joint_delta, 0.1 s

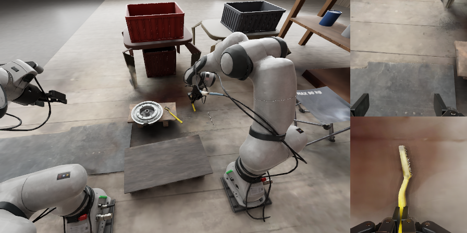R joints 13 33 -6 -114 27 146 -13, 597 -283 28, 0 20 -98, -3 -98 -20, 8. L joints 7 -65 5 -163 -2 127 11, 347 439 395, 49 -2 -87, -2 -100 1, 89. Camera -159 3 821, 62 -11 -78, -18 -98 0

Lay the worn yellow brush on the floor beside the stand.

R497515505507507510494492
